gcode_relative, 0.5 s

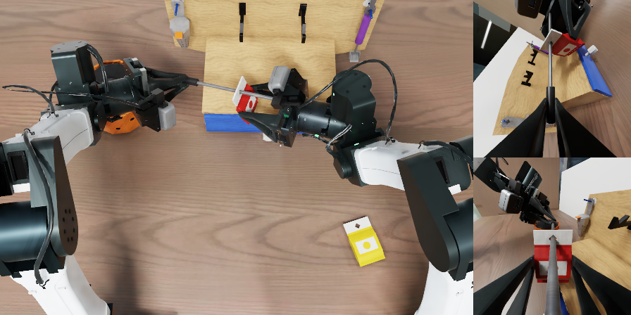R 402 27 140, 33 93 -17, 94 -34 0, 50. L 439 147 148, 40 -88 -25, -53 0 -85, 13. Camera 11 34 915, 35 2 -94, 1 -100 -2

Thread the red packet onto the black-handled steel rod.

T1 G91 G1 X1.3 Y0.6 Z2.9 A0.3 B-0.5 C-0.3 S69.7
T2 G91 G1 X0.1 Y1.1 Z1.8 A-0.1 B-0.3 C0.0 S0.0
